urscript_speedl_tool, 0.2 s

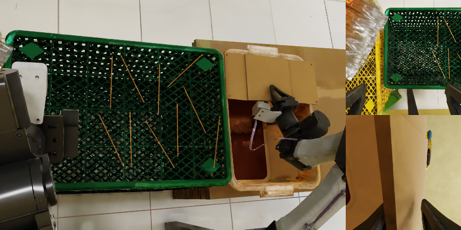R 582 880 319, -21 37 91, -1 -93 37, 35. L -67 541 112, -3 88 47, 100 0 6, 90. Camera 862, 28 93 24, 96 -29 0

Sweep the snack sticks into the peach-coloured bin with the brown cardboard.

speedl(in_tool([0.000, 0.015, -0.006, 0.02, -0.01, 0.02]), a=5) # right
rq_move(210) # right
speedl(in_tool([0.000, 0.000, 0.000, 0.00, 0.00, 0.00]), a=5) # left
rq_move(0) # left
